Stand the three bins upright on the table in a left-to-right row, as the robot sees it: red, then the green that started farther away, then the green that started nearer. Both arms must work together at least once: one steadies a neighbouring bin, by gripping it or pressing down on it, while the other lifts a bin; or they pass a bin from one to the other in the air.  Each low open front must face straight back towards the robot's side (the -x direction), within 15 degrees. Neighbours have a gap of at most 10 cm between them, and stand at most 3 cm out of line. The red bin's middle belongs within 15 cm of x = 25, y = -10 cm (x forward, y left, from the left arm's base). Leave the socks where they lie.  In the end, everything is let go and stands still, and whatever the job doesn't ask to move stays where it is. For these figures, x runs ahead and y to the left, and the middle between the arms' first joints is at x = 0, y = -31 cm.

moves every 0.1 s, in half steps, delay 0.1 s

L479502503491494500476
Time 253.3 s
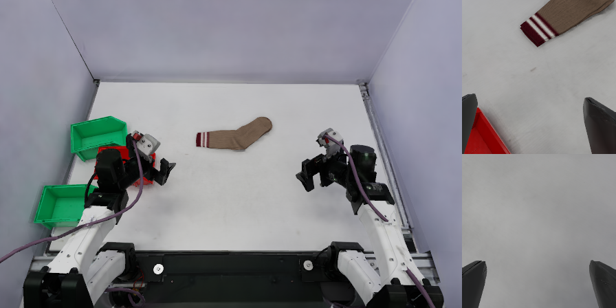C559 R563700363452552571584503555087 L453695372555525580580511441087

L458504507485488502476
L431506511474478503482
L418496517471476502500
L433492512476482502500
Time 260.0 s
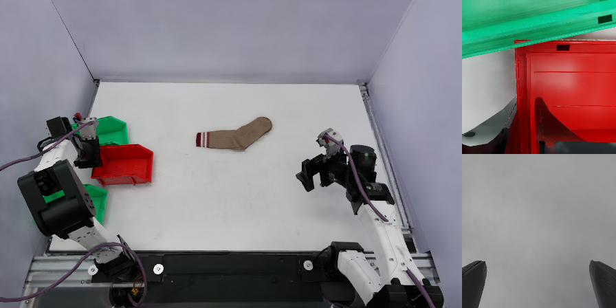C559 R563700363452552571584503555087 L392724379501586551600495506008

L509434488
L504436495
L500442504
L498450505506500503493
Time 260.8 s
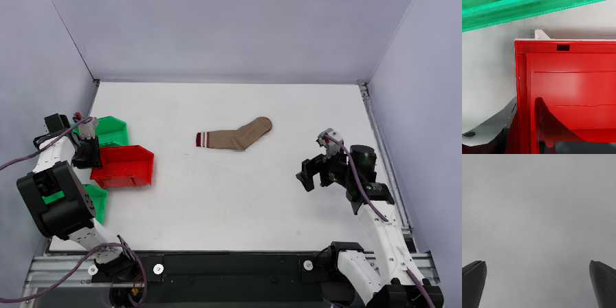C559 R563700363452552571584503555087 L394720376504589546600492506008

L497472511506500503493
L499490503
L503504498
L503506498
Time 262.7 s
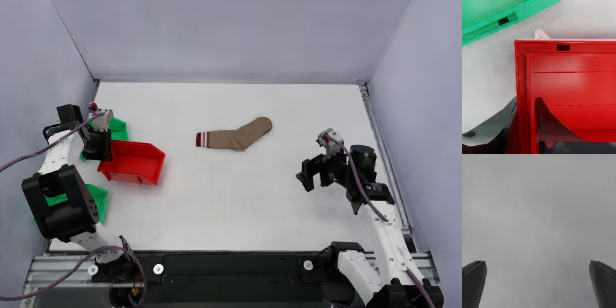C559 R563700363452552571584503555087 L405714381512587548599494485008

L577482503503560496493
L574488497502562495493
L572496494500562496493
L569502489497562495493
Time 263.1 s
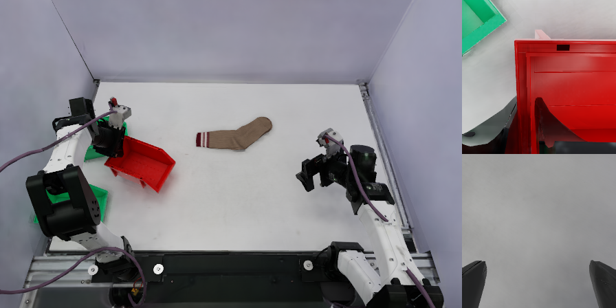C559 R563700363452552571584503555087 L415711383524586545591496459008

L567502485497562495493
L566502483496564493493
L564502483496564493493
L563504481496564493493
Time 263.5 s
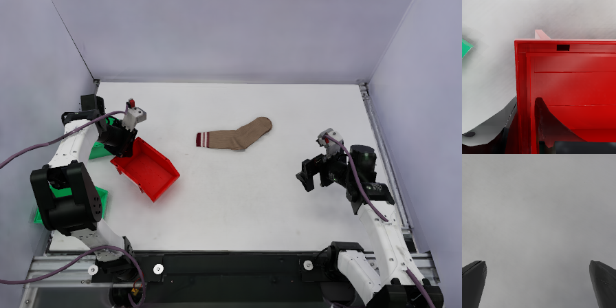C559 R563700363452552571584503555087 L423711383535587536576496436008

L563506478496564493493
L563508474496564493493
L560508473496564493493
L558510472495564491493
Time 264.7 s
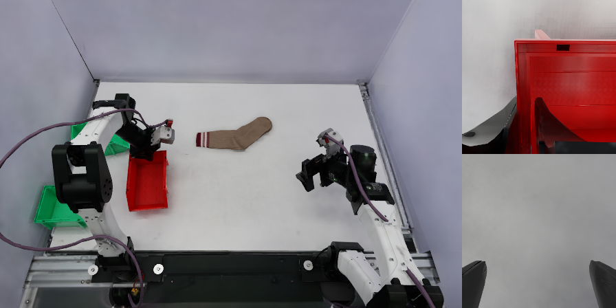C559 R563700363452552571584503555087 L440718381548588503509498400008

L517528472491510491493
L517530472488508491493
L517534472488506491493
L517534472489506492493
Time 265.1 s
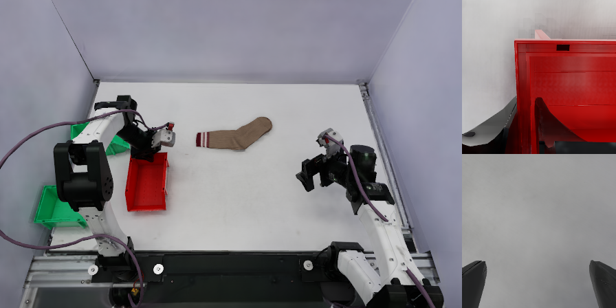C559 R563700363452552571584503555087 L441720381548588501505499400008

L517532472491504491493
L517526472491504491493
L516520475491504491493
L514516476491504491493
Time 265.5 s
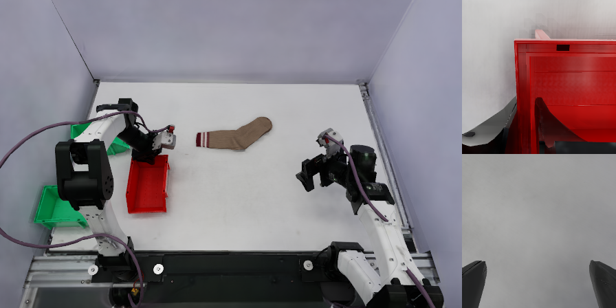C559 R563700363452552571584503555087 L441722380549587500505497400008

L514516476491504491493
L514516476491504491493
L514516476491504491493
L512514480492504493493
L507510484494502497493
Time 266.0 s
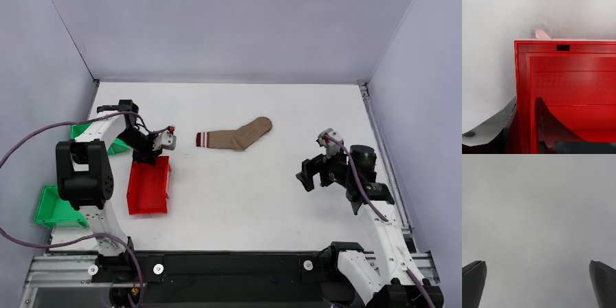C559 R563700363452552571584503555087 L442723379551586499504496400008

L506506490
L504506491
L504506491
L502506492
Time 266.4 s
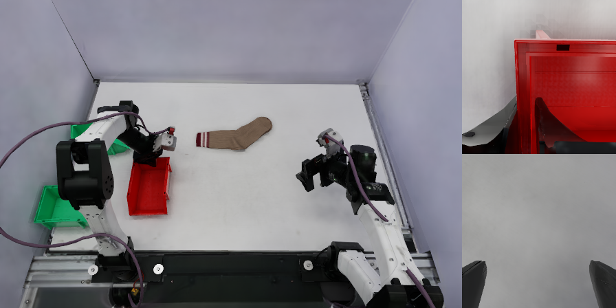C559 R563700363452552571584503555087 L442724379552586498504495400009

L502506492
L501506493
L501506493
L501506493
L501506493
L501506493
L499506494
L499506494
L499506494
L499506494
L499506494497500502540
L499506494497500502540
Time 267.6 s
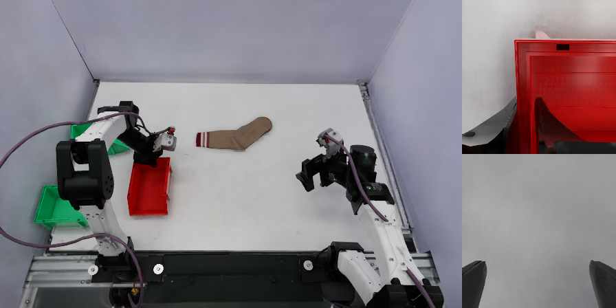C559 R563700363452552571584503555087 L443724378552585497503495400011

L498504497497500504540
L493490508504498503517
L491482512506498503513
L492482511506498503507
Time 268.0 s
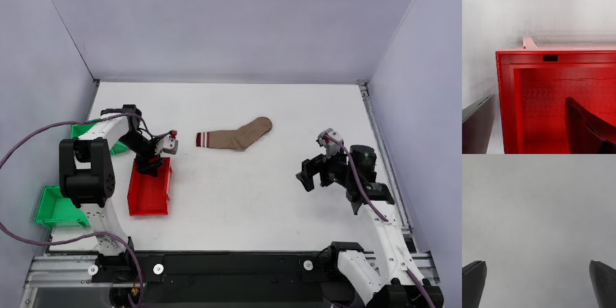C559 R563700363452552571584503555087 L444727376552585493502491400059

L492484511506498503500
L495484512506498503500
L494484510505498502500
L493462508
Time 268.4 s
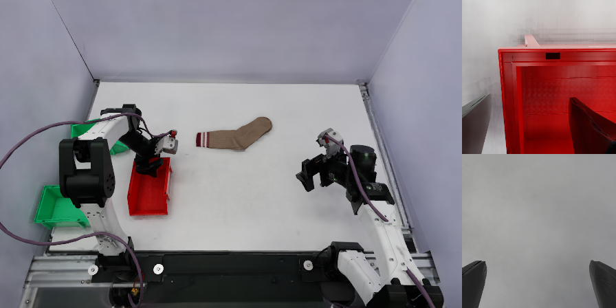C559 R563700363452552571584503555087 L444726377552585494502492400062

L491442505
L479412503502498503500
L467394498498496505500
L442412498494492515500
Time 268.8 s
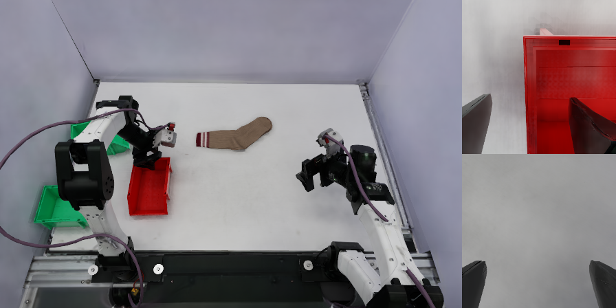C559 R563700363452552571584503555087 L442717380551586499503497400062

L425438496491490521500
L420468492487490526500
L413488496486490528500
L409502505486488528500
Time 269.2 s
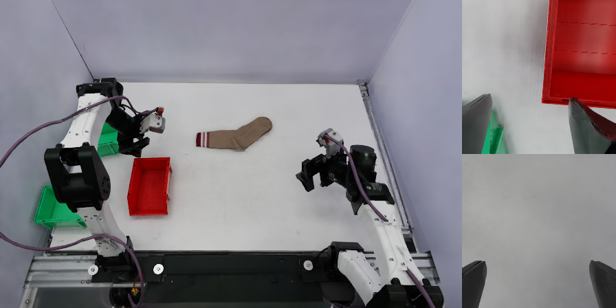C559 R563700363452552571584503555087 L432703383543590505509501400062

L409516510486488528500
L404524513484488529500
L403526515487488530500
L407524518489488529500
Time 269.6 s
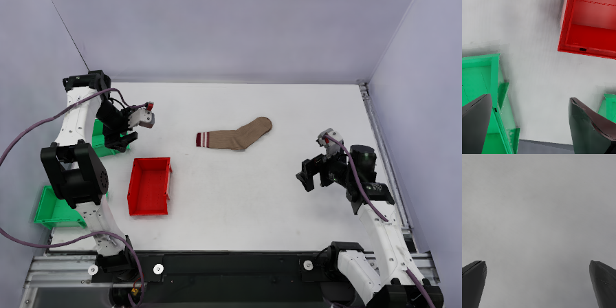C559 R563700363452552571584503555087 L420701386529595506516501401062

L406528516489488529500
L412530515488488527500
L419534516489488525500
L429534512489490522500
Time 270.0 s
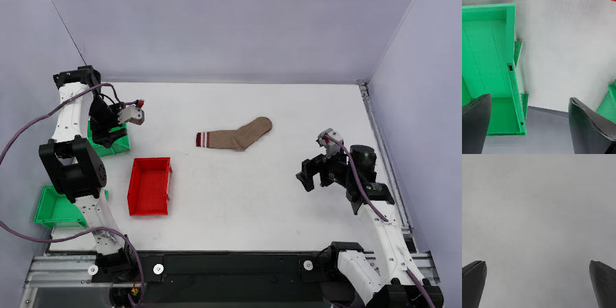C559 R563700363452552571584503555087 L407701390516599507522503402062

L453532506490492515500
L460532506492494514500
L465534508492494511500
L466536512493492513500
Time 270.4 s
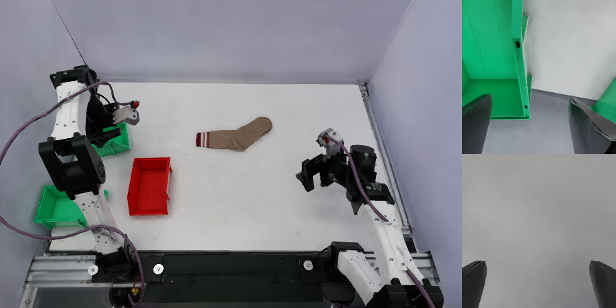C559 R563700363452552571584503555087 L401702391508600505524503403062

L465538515494492510500
L467536514494492510500
L467534514496492509500
L468532513496492509500
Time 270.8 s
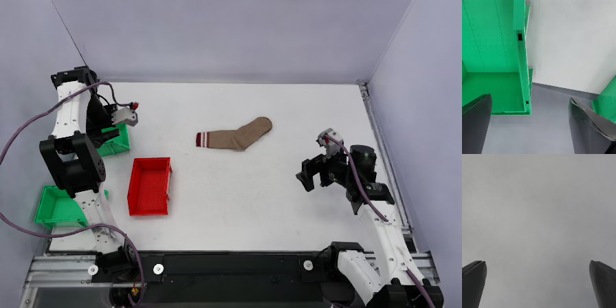C559 R563700363452552571584503555087 L398704391503600503526502403062

L470534512496492509500
L475532512497494506500
L480530509496494505500
L484528509497496502500
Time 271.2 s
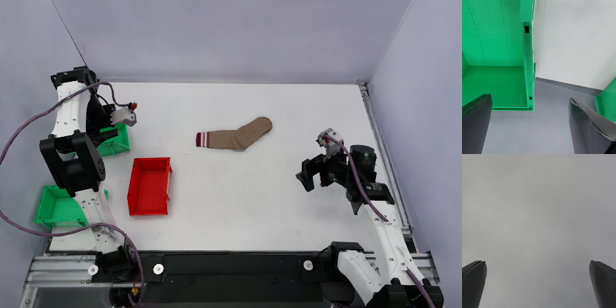C559 R563700363452552571584503555087 L395705392500600503527503404062

L486528508497496502500
L488528507
L488528507
L490526506
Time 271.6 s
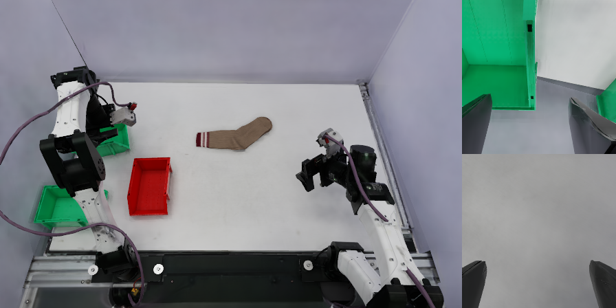C559 R563700363452552571584503555087 L395705392500600503527503404062

L493518504
L497506502
hold
hold
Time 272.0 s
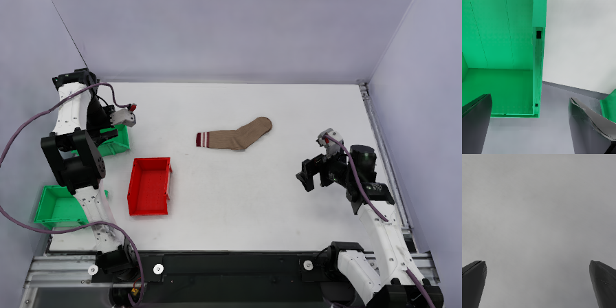C559 R563700363452552571584503555087 L393708394499600503529503404062

L501498497
hold
L501498497
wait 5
L501522497500502500500
L500548500502504499500
L500572500
L498576508506504499500
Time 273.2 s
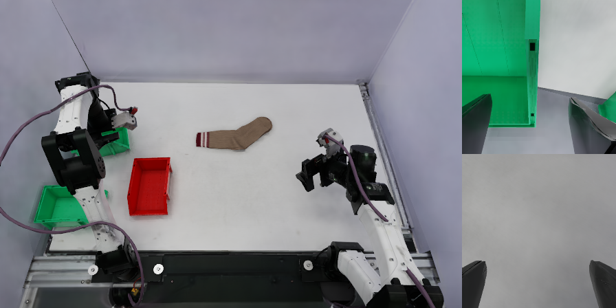C559 R563700363452552571584503555087 L393714392500600500529500404062

L496558518512506500500
L497544523513506502500
L498526522512506500500
L499512519510504501500
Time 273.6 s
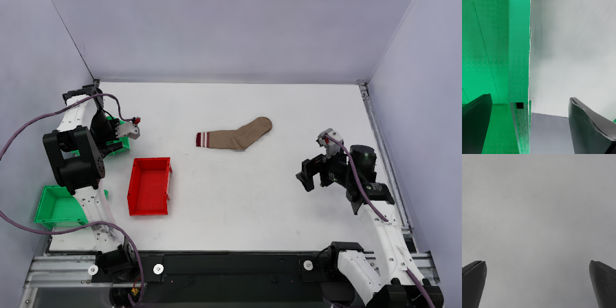C559 R563700363452552571584503555087 L393724392499600500529500404062

L501506513507504501500
L502506508504504500500
L505506504503504498460
L504506503502504499460
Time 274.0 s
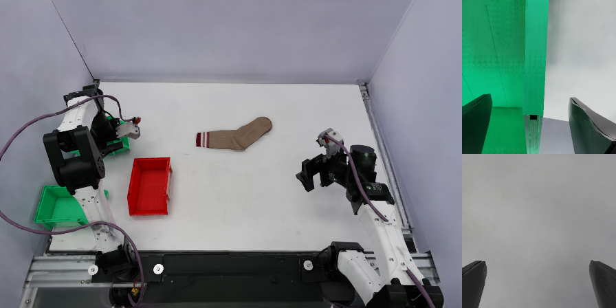C559 R563700363452552571584503555087 L393725393499600502529503404057

L504504503502504499460
L505502502502504499476
L504502500501504497481
L504502500501504497495
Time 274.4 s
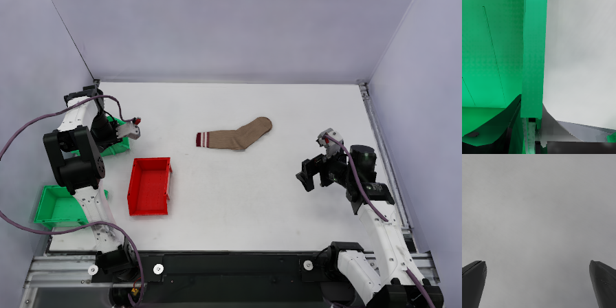C559 R563700363452552571584503555087 L393725393499600502529503404004

L504502500
L504502500
L504480500
L504456500
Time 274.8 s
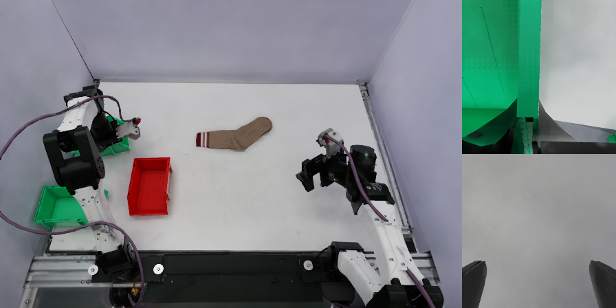C559 R563700363452552571584503555087 L393725393499600503528503404003

L504440503
L502424503
L501436506
L502456499
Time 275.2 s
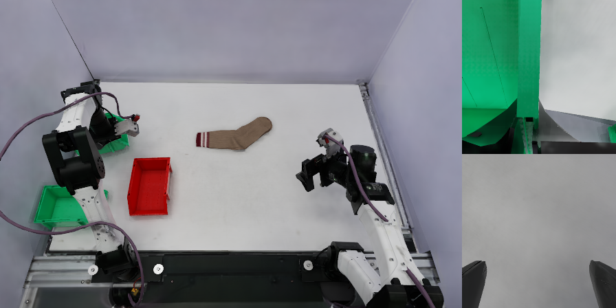C559 R563700363452552571584503555087 L393720394500600503527503404003

L503468496
L500472500
L500472504
L499472507
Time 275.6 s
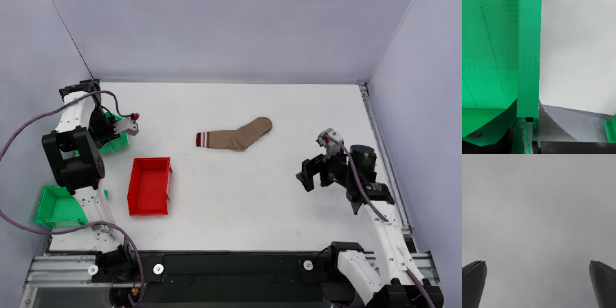C559 R563700363452552571584503555087 L393719393500600501527501404003

L499474507505500502498
L499478507
L501486502
L501492502
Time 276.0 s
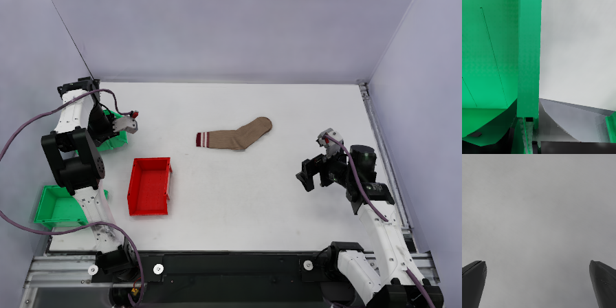C559 R563700363452552571584503555087 L393716394500600503527502404003

hold
hold
hold
hold
R490496506499492498476 L522486499503510501498
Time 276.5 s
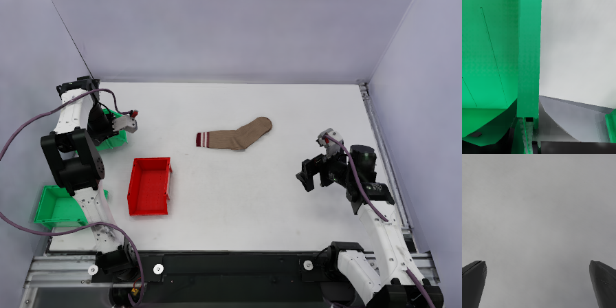C559 R563700363452552571584503555087 L393716393500600503527503404003

R481494511498486497476 L545468495503518501498
R471488518497478495483 L567452488504526500498
R463476523499472494500 L582448479503532501498
R458472524500470496500 L585456471500534500498
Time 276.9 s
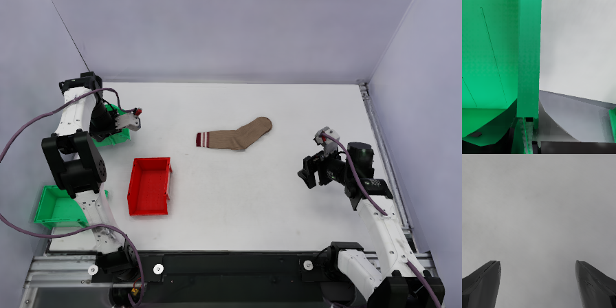C559 R562701364450555567581503558063 L399709394499600508520508402003

R465474515503474496500 L559480474496524500498
R463476512501472497500 L557488470493526499498
R459476514501470497500 L560492468493526499498
R452476518498466497500 L572486462494532501498
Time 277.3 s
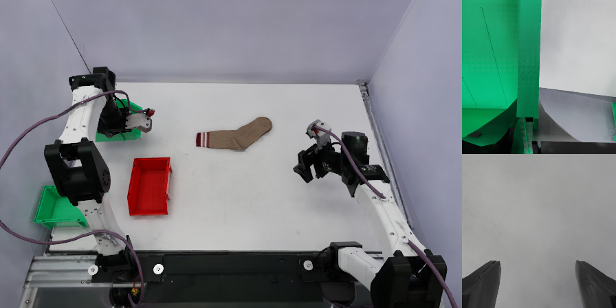C559 R558699367445557561575502566063 L409701392500599511506511401003

R458478512499472498500 L561486466496526500498
R459480509499470498500 L563486465497528502498
R459480509498470497500 L563494460495528503498
R452478513498466497500 L570500454493534504498
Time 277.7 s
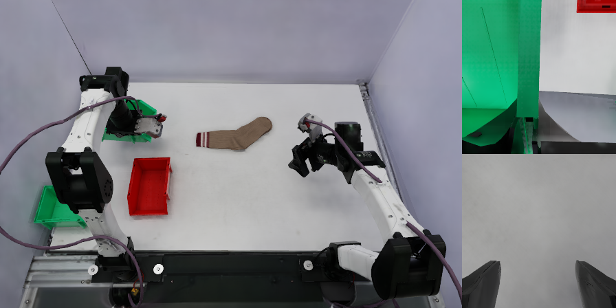C559 R553697370440559553567502574063 L420696388501599512491512401003

R459480509499472498500 L555504462493526504498
R459482505497470499500 L554504461496528505498
R457482506496468497500 L553508459496528505498
R450480512496464497500 L564512450495532507498
